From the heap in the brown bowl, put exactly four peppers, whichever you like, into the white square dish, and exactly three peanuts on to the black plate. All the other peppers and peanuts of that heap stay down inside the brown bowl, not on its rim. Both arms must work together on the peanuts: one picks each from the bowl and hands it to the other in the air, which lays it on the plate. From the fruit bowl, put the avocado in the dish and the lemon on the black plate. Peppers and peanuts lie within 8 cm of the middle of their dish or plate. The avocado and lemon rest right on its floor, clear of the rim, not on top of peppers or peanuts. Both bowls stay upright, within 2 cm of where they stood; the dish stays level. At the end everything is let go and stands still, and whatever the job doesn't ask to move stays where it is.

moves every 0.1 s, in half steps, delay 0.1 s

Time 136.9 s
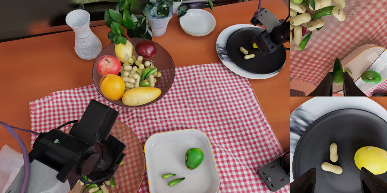C565 R603656372480589540580491559053 L486647272526596508554479581012

L524482509523548508500
L524482511524552509500
L522484510526554512500
L521488508526554512500
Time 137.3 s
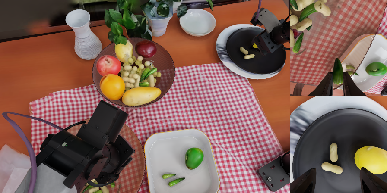C565 R603656372480590540580491559053 L490645272526596511571474565012

L520486510526556512500
L522486510526556512500
L521484512526556512500
L521486512527556512500
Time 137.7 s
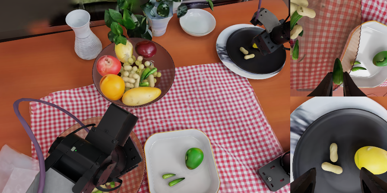C565 R603656372480590540580491559053 L493643272524596513585472545012

L522488510527556512500
L523488513527556512500
L526486516528558510500
L529484519530558511500
